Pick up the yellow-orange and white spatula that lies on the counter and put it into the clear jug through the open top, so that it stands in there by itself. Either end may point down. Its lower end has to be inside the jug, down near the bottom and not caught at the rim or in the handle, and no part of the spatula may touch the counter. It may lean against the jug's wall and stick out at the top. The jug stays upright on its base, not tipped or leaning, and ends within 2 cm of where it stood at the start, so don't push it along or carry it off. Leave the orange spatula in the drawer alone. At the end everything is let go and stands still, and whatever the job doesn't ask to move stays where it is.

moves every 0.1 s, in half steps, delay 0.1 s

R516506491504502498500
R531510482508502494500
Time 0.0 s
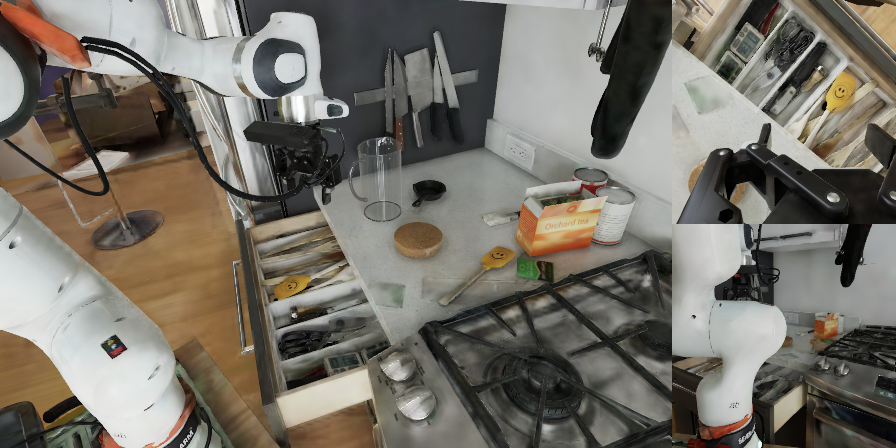C534 R474604426494599488416501555089e411510337

R562520465515506489488
R583528448523506485488
R608534426529506479480
R620536412533506474489
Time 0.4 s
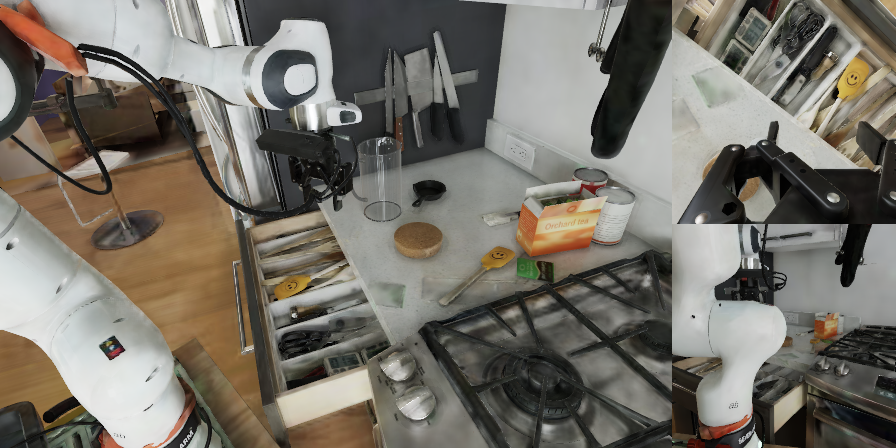C534 R483607423497600496419500558076e411510336

R623538404535508472481
R623538402535508470490
R619540406535508470481
R618542412535506470489
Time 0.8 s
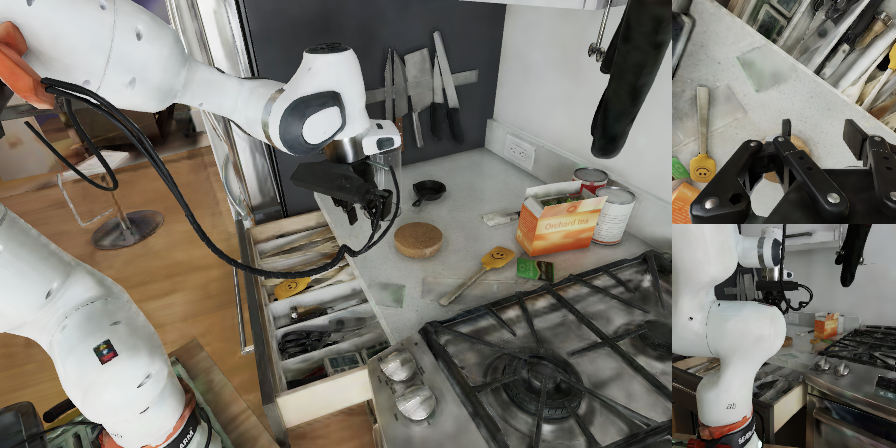C534 R505614411511599512422501563054e410511331

R616544420535506472486
R618548424535508472494
R609552436529506477500
R598556451521504479500
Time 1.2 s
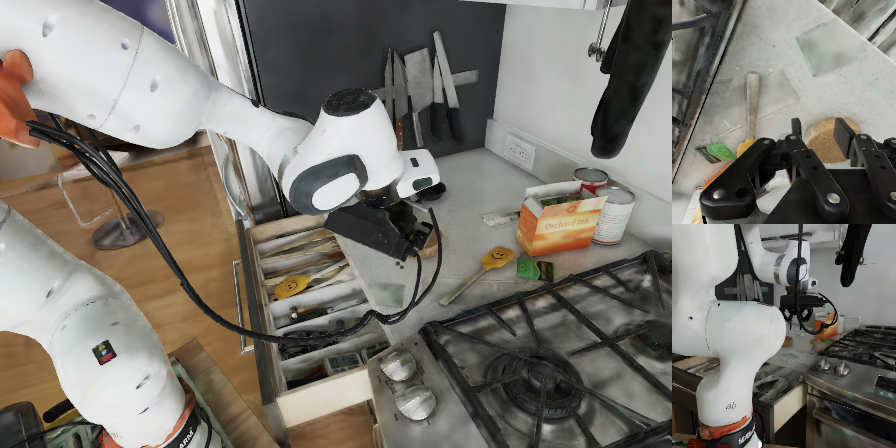C534 R523620398525592529426499567038e414511329

R573552472513502483500
R555546487507500488500
R536526498502498492500
R526510503500498494500
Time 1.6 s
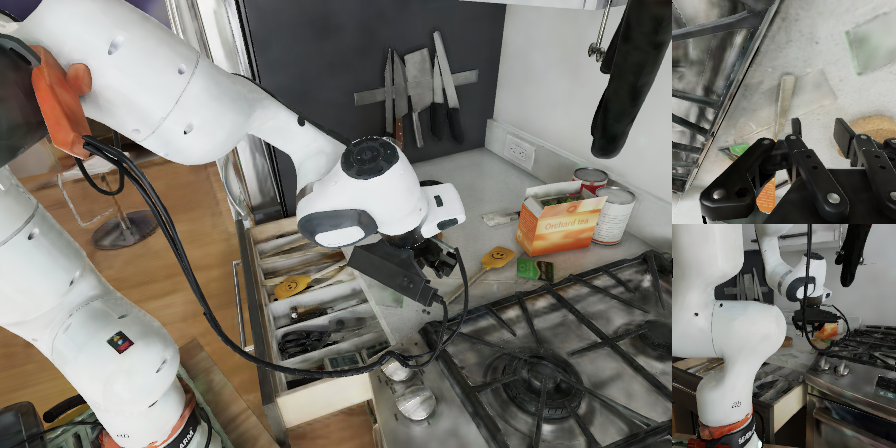C534 R533628393532588536428498569038e423511332

R520498503500498494500
R514494501
R512494499
R510496497
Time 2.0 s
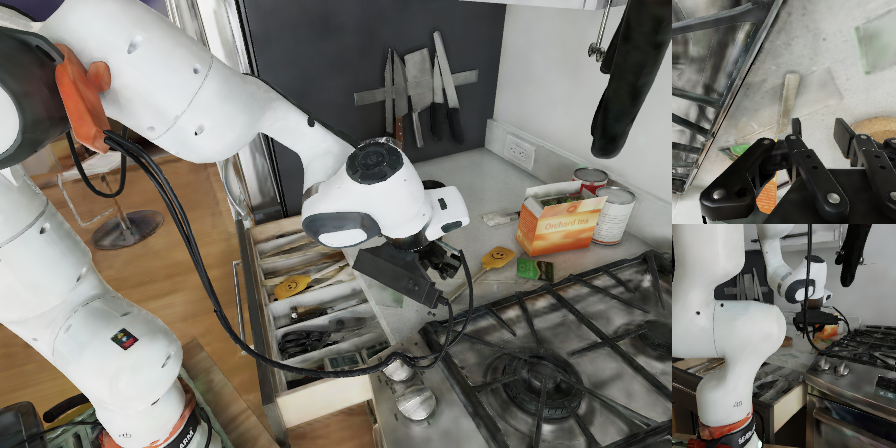C534 R535629393533587536427499569038e425511335

R508498498
R506498500
hold
hold
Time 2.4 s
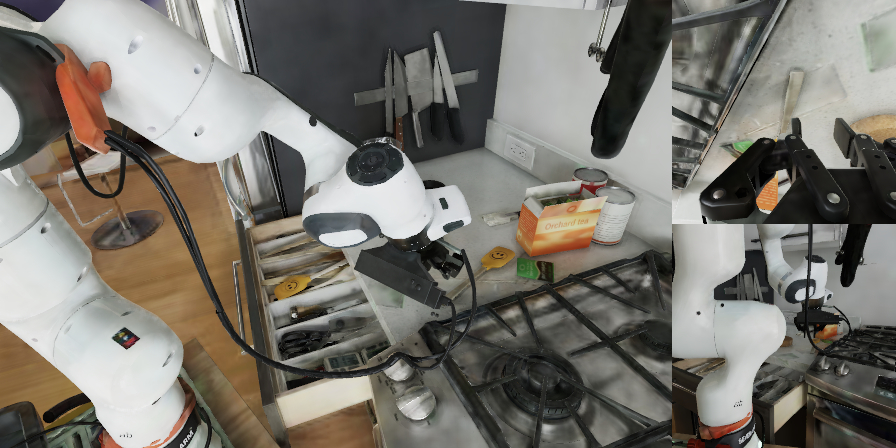C534 R536629393534587537427500568038e425511335

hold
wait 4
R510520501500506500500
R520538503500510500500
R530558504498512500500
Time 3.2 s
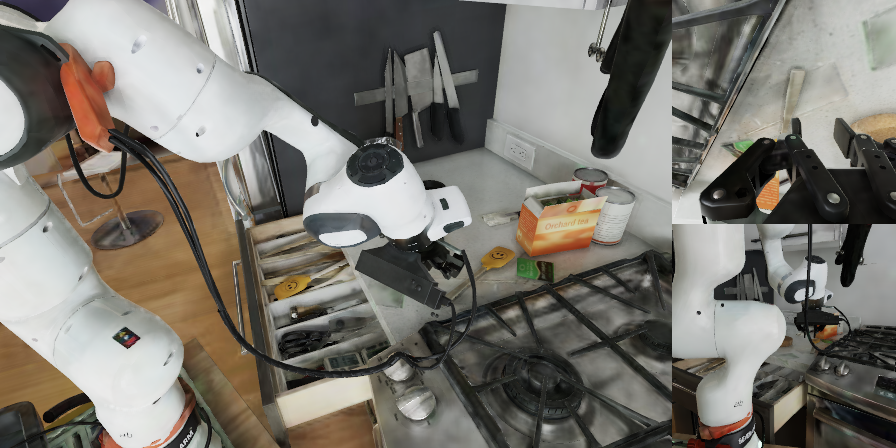C534 R536629393535586537428499569038e426512336

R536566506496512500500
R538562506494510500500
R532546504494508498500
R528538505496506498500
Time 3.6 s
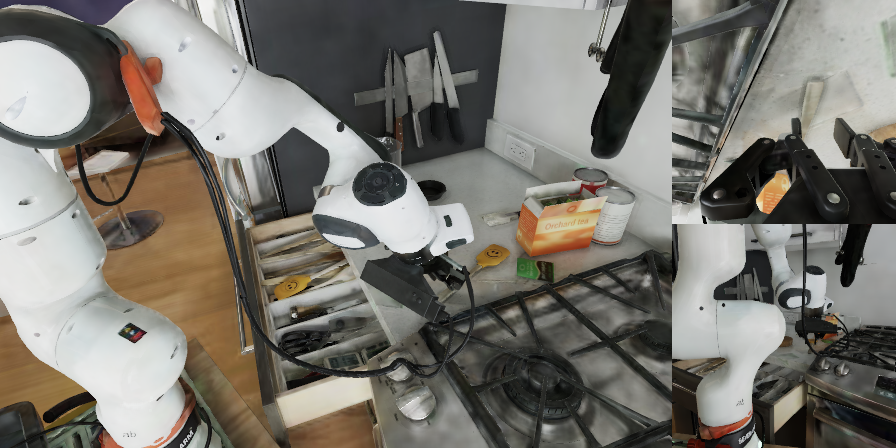C534 R539638394536586535432498574038e431514346

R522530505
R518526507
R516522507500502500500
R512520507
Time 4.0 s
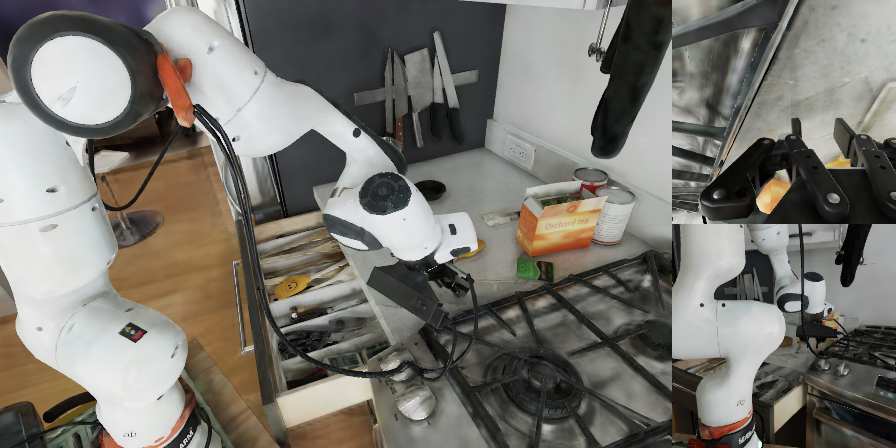C534 R542643394538587533434500575038e435516354

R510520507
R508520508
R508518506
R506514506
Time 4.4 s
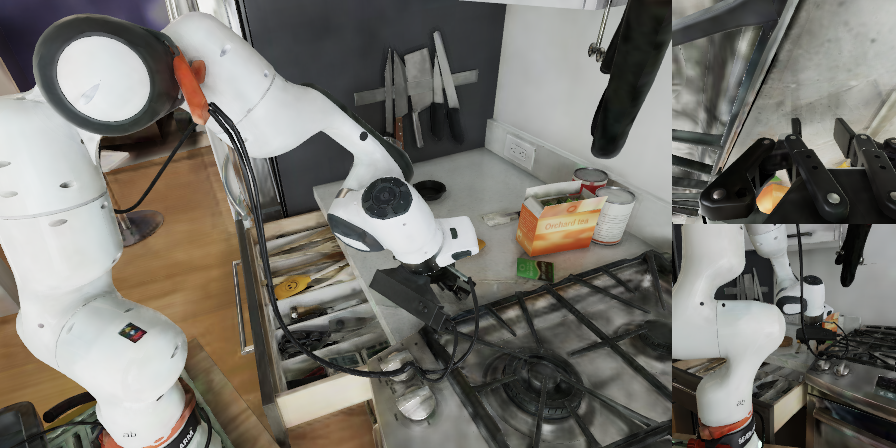C534 R544645395539587532435501576038e436518357

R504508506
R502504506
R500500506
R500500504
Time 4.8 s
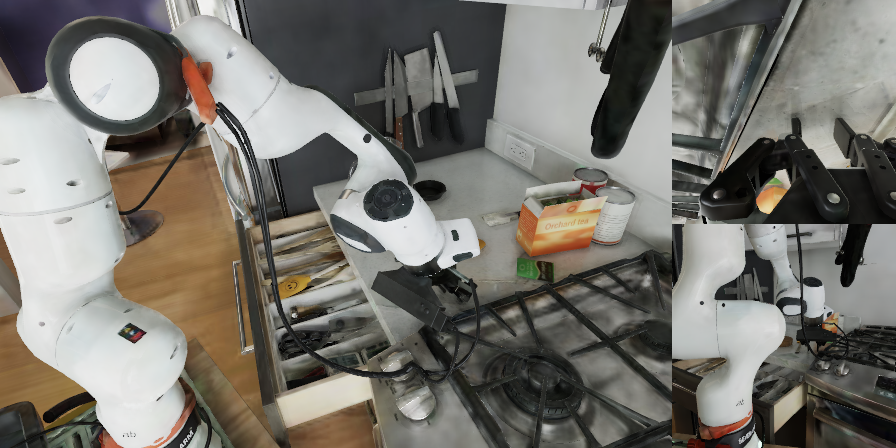C534 R544647395539587531435502576038e437518359

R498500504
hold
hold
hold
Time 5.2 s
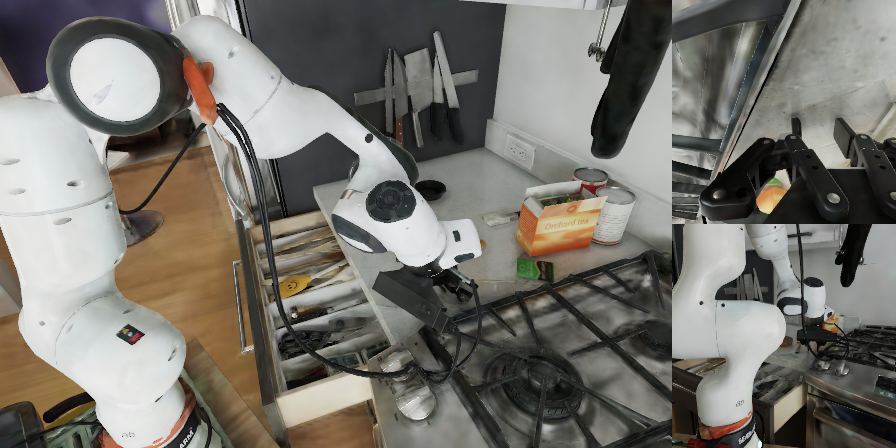C534 R545647395538587532435500576038e438519359

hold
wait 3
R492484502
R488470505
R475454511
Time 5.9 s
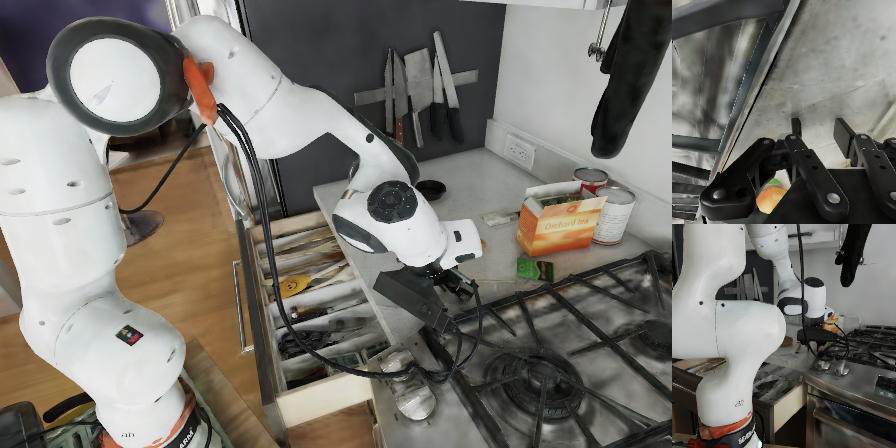C534 R545647395538587533434500575038e437518358

R457442518
R437450525
R425460530
R437476519
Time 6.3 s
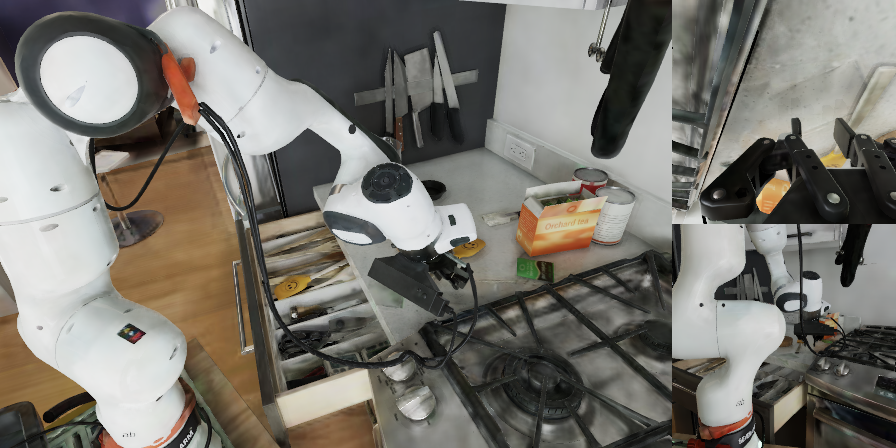C534 R541641399537587533433500574038e434516354

R445496515
R455508512
R461516512
R472512507
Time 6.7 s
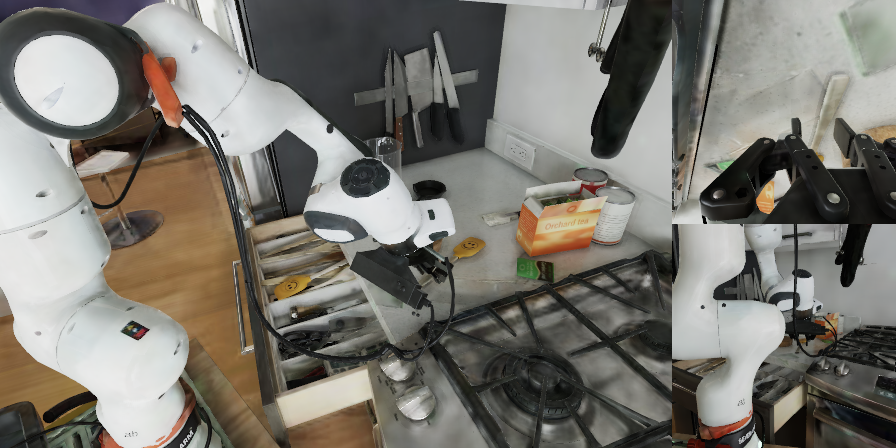C534 R534640403536587534433498575038e431514350

R482514503
R492516498
R496520496496504496500
R500522498494504496500
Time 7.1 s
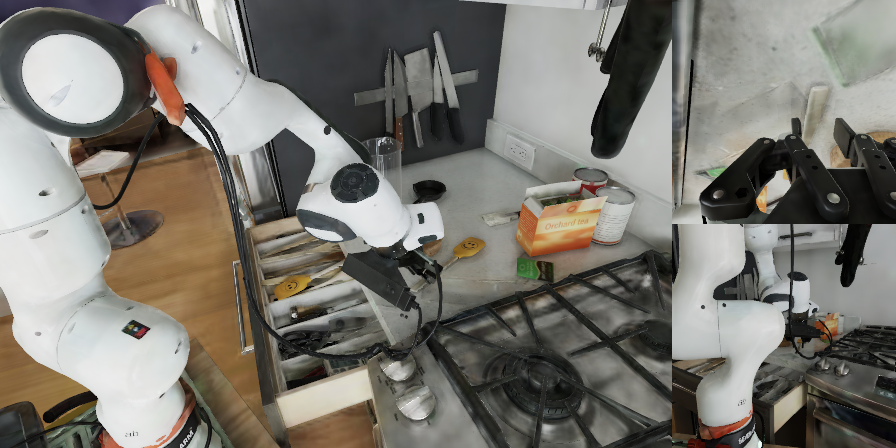C534 R530642405535587535434497575038e431514351

R504520498494502496500
R508520500496502494500
R512518499496504494500
R516516497496504494500
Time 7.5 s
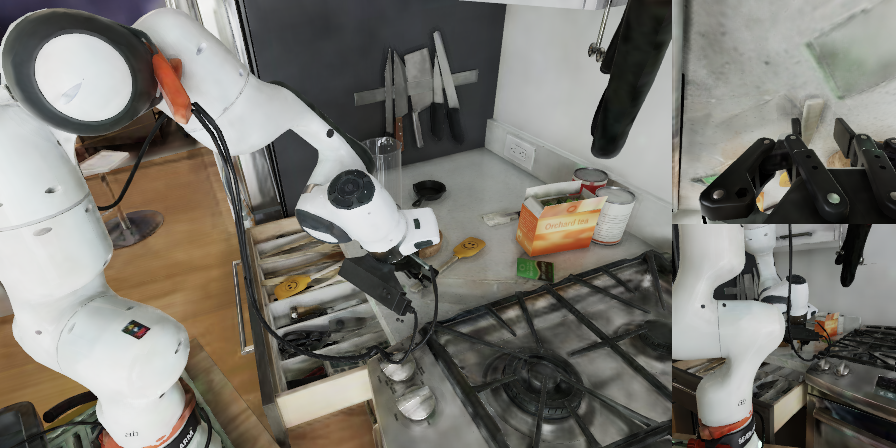C534 R528645405535587535433497574038e431515353

R516512495494504496500
R516508493494504496500
R516504493496504496500
R514502493496504496500
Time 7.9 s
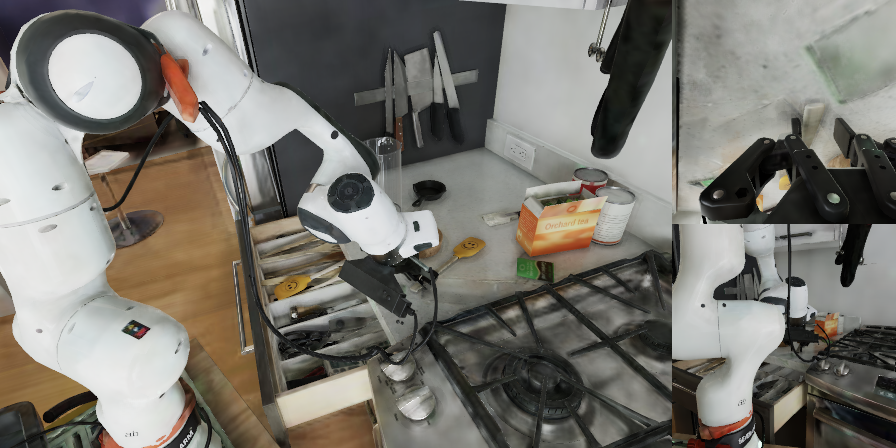C534 R529646405536587535433497574038e432516355

R514502493496504496500
R512502495496504496500
R508504498
R504504500
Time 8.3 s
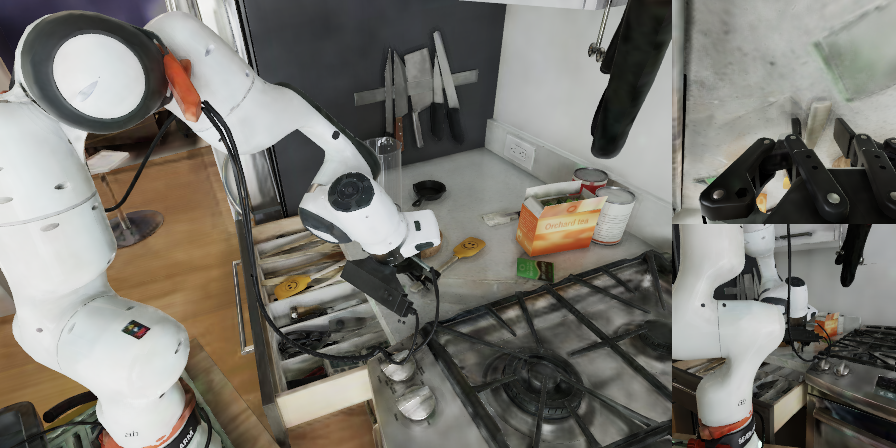C534 R530646405537587533434499575038e432516356

hold
hold
hold
hold
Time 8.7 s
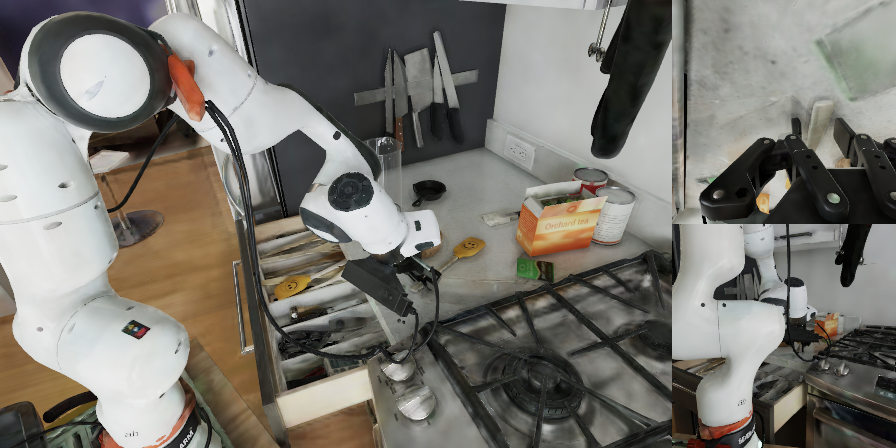C534 R531647405538587532435500576038e432516357

hold
hold
hold
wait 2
R496500498500498500462
